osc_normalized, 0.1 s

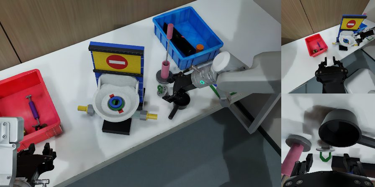R 593 -91 52, 50 34 -79, -72 67 -17, 59. L 484 332 228, 75 -34 -57, -41 -91 0, 26. Camera 151 252 830, 50 -26 -83, -46 -89 0

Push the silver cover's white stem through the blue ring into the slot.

[-0.008, 0.007, 0.001, 0.000, 0.000, 0.000, -0.69, 0.000, 0.000, 0.000, 0.000, 0.000, 0.000, 0.23]
